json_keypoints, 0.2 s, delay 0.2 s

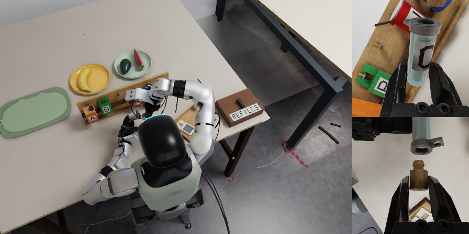R 296 -31 134, 11 33 -94, 92 -38 -2, 20. L 330 40 89, 90 -42 -7, -27 -43 -86, 24. Camera -331 101 1104, 49 -21 -84, -38 -93 1
{"right": {"points": [282.9, -70.5, 246.8, 277.6, -23.8, 134.6, 315.0, -39.1, 133.7]}, "left": {"points": [222.1, 90.7, 97.3, 324.5, 30.5, 69.7, 336.4, 49.2, 107.5]}}

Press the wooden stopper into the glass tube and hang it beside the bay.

{"right": {"points": [284.2, -70.5, 248.6, 290.0, -27.1, 136.4, 308.5, -34.7, 136.2]}, "left": {"points": [222.1, 90.8, 97.3, 327.7, 35.6, 80.0, 333.1, 44.1, 97.3]}}
